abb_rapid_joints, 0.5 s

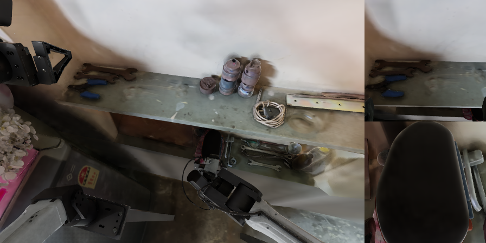R joints 64 206 116 42 49 43, 309 26 83, 87 6 -50, 4 -100 -4, 98. L joints 19 50 64 -49 14 11, 268 359 766, 83 3 -56, 3 -100 -1, 98. Camera 57 -1 1013, 41 20 -89, 23 -97 -11
T_ROB_R: MoveAbsJ [63.7,206.2,115.8,41.7,48.7,43.1], vmax, fine, tool0;
T_ROB_R: g_MoveTo 98.2;
T_ROB_L: MoveAbsJ [19.2,50.4,64.2,-48.8,14.2,10.6], vmax, fine, tool0;
T_ROB_L: g_MoveTo 98.2;

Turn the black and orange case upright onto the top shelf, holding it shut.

T_ROB_R: MoveAbsJ [61.4,208.1,120.6,40.0,46.0,40.6], vmax, fine, tool0;
